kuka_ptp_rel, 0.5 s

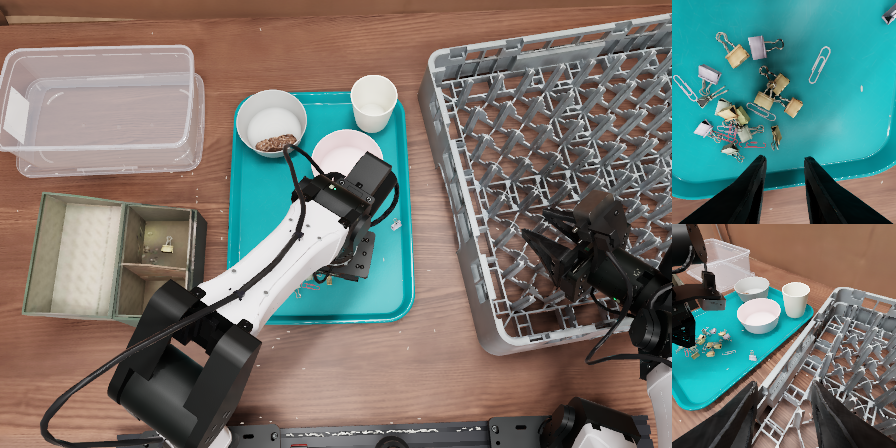R joints -21 53 30 -22 -55 -37, 272 -206 204, 69 60 -40, 65 -76 -2, 39. L joints -37 104 70 -55 -1 -23, 263 62 76, 0 0 -100, -22 -97 0, 29. Camera 61 61 906, 30 0 -95, -3 -100 -1

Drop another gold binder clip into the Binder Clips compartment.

R: GRIP(39.8)
L: PTP_REL {A1 0.05, A2 -1.37, A3 -2.68, A4 1.32, A5 -0.02, A6 19.88}
L: GRIP(29.0)
